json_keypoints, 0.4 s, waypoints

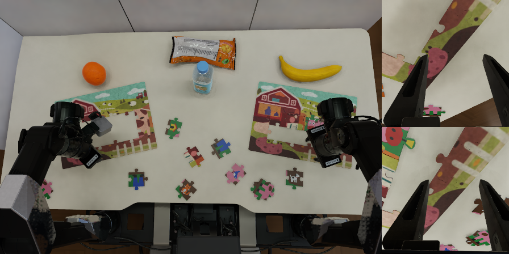R 236 -316 44, -1 0 -100, -94 -34 1, 54. L 223 329 65, 0 0 -100, -69 -72 1, 59. Camera 147 -2 849, 19 5 -98, 1 -100 -5
{"right": {"points": [236.3, -315.3, 164.2, 270.3, -303.3, 43.9, 200.8, -328.1, 44.4]}, "left": {"points": [224.0, 329.7, 185.5, 196.1, 300.7, 65.7, 250.7, 357.8, 65.2]}}

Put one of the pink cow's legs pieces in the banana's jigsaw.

{"right": {"points": [170.6, -232.9, 164.4, 194.5, -205.9, 44.3, 146.1, -260.4, 44.5]}, "left": {"points": [224.2, 329.6, 185.4, 196.2, 300.7, 65.6, 250.7, 357.6, 65.1]}}
